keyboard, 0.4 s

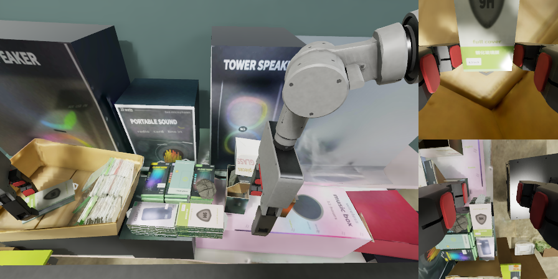R 160 544 275, 0 100 0, -12 0 -99, 106. L -739 732 385, -1 100 -1, 54 -1 -84, 85. Base. Camera 803, 1 67 74, 100 -2 0

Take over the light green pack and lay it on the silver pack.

L> a2 f3 w1 x17
